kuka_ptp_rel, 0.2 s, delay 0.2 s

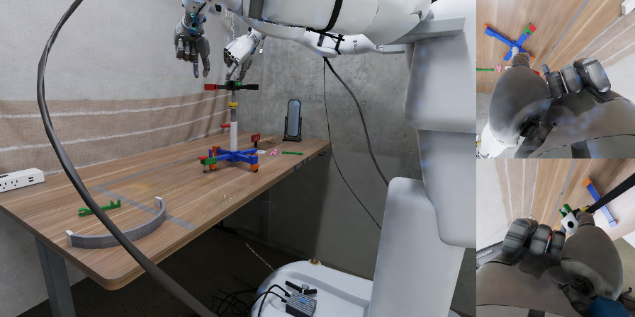R joints 33 -41 -73 -93 -26 46 39, 565 8 348, 49 -12 -86, -27 -96 -2, 32, tips -50 -141 234, -48 -183 234, -20 -142 134, 1 -143 131, 21 -149 123. L joints -5 72 42 -110 2 -4 -54, 565 207 366, 0 0 -100, 96 -27 0, 34, tips -67 144 219, -67 189 220, -32 149 122, -11 151 120, 9 157 112. Camera -16 916 329, 50 -82 -27, -85 -52 0

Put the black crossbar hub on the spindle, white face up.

R: PTP_REL {A1 -0.56, A2 -0.24, A3 -0.01, A4 -0.42, A5 -0.63, A6 -0.23, A7 -0.40}
R: GRIP(0.0)
L: GRIP(33.0)
